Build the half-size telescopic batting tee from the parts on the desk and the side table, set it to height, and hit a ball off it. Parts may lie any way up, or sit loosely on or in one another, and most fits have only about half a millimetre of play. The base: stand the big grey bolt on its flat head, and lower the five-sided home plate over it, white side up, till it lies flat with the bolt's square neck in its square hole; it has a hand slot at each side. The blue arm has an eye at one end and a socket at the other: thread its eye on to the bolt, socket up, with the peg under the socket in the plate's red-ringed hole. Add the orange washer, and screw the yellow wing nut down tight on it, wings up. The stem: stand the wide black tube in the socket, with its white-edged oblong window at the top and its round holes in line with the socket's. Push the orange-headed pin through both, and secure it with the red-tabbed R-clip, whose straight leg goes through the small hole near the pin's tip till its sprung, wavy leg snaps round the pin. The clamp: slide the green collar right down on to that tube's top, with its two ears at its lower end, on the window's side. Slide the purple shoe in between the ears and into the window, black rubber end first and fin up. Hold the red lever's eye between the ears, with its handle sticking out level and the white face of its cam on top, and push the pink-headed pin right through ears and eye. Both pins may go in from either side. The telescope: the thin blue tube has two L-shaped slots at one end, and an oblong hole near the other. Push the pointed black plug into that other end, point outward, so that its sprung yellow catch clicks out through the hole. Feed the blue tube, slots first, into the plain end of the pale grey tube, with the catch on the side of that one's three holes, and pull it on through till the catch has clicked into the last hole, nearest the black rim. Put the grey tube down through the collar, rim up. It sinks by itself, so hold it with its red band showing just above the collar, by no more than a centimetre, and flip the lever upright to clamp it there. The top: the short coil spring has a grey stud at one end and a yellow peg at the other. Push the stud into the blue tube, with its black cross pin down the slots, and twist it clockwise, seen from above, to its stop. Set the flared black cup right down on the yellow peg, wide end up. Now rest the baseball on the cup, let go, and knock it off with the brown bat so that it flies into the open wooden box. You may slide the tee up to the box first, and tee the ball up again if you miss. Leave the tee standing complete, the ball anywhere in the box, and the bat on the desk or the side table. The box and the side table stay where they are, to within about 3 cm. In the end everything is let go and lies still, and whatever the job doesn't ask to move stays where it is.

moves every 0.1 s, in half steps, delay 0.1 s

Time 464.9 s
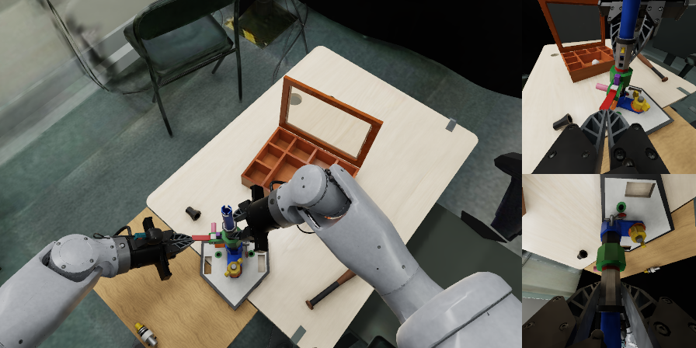C562 R483690318430571495506500400026e576654260 L464701316577553536543499410000e406618233

L508464503
L513468504
L519466505
L526468504
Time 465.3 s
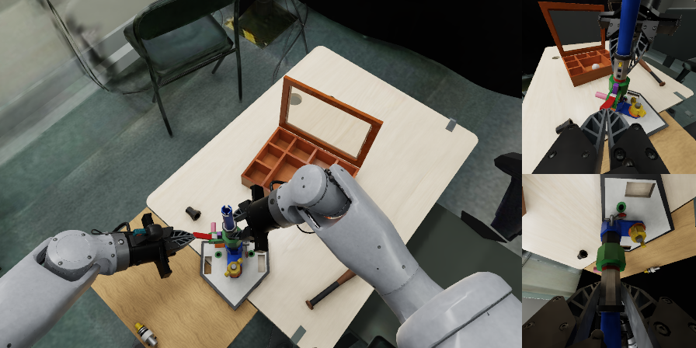C562 R483690318430571495506500400026e576654260 L465696316576554536544498410000e404615231

L532470505
L528478505
L524484504
L520488503
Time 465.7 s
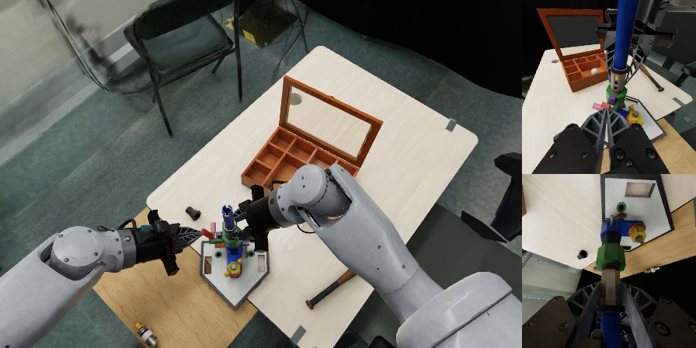C562 R483690318430571495506500400026e576654260 L470692317576554537544499410000e403614231

L522488504
L513492504
L506494503
L504496503
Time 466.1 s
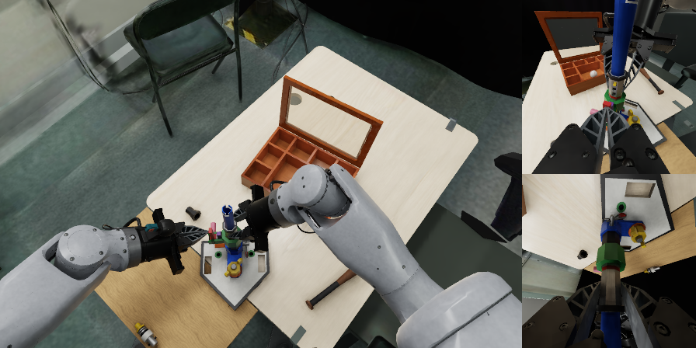C562 R483690318430571495506500400026e576654260 L472691317576553537544499410000e403614231

L504496503
L504496503
L504496503
L504496503
L504496501
L502496500
L502496500
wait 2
L487494496500500500530
L475492494500500500530
L471492493502500500520
L476498496
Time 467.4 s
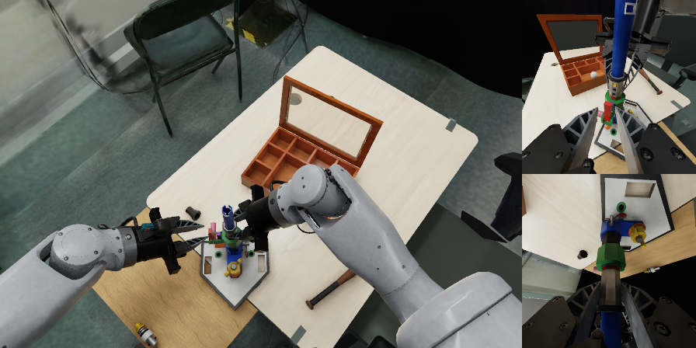C562 R483690318430571495506500400026e576654260 L470689317577553537543499410026e403613230

L478500496
L481498495
L476498496
L478498496
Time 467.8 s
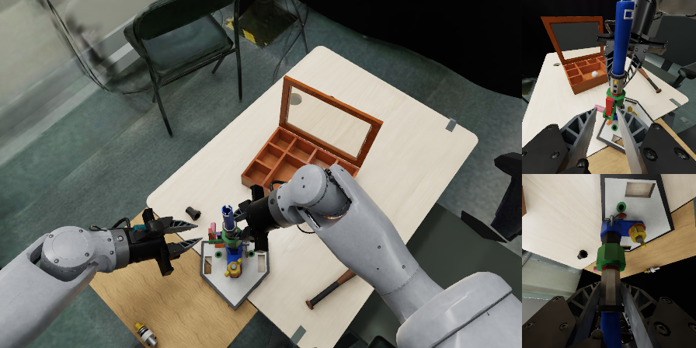C562 R483690318430571495506500400026e576654260 L467688316577552537543500410028e402612229

L478500496
L478500496
L482500497
L488500500
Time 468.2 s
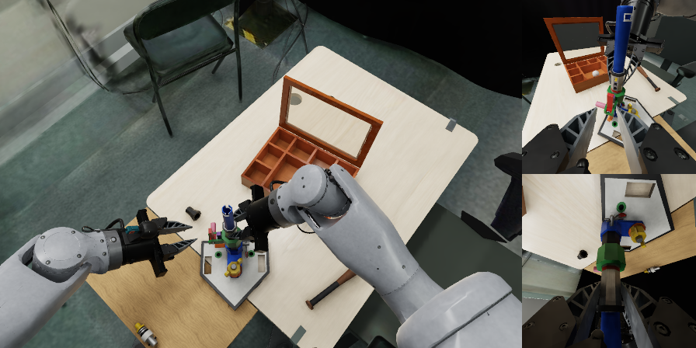C562 R483690318430571495506500400026e576654260 L465688315577553537543500410028e401611228

L492502499
L492504499
L492504499
L492504499
L494504499
L494504499
L496502499
L496502497
L496502497
L496502499
L496502499
L496504499
L496504499
L496502499
L496502499
L496502499
R500500500500502500514
R500500500500502500514
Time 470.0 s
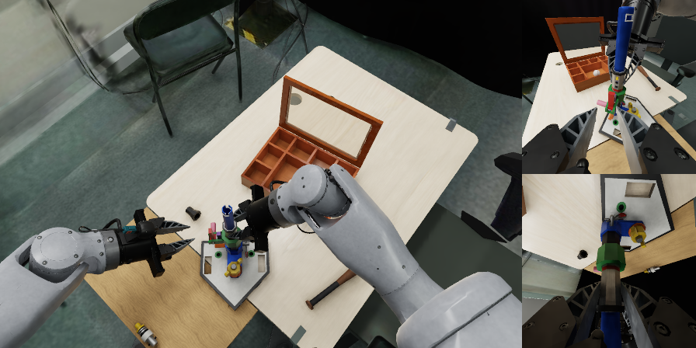C562 R483690318430571495506500400026e576654260 L464687315576553537544500410028e401611227

R500500500500500500512
hold
hold
hold
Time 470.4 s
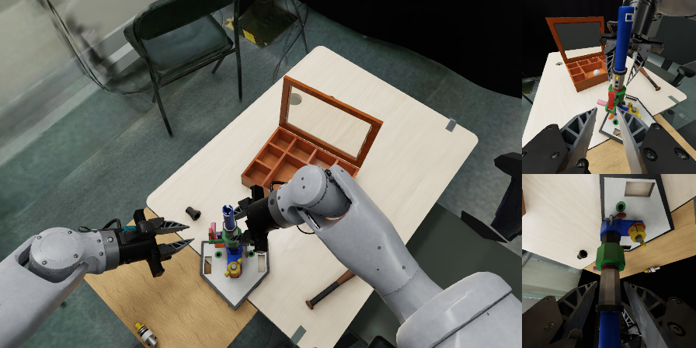C562 R483690318430571495506499400038e576654260 L463687315576553537544500410028e401611227

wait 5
R508492501 L499504494498494500529
R514486500 L496506487496488501529
R522478502 L492510474492478501517
R528474501 L492514466490470500500
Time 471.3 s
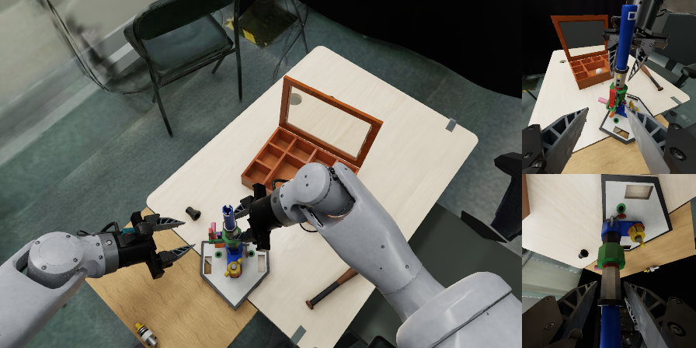C562 R485688318430571495506500400038e578654260 L462688314573554541550499413055e400610224

R528474503 L491518460488466500500
R524478500 L493516458488466500500
R514488498 L491516458488466500500
R506496499 L491516458488464500500
